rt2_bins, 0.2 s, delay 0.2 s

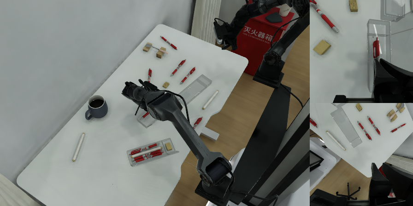R 231 -338 217, 25 -4 -97, 67 -71 20, 23. L 405 48 38, -24 -37 -90, -96 23 17, 10. Camera -26 742 1232, 30 -50 -82, -86 -51 0

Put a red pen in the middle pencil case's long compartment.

0 128 128 128 128 128 128 194 128 128 124 128 128 128 255
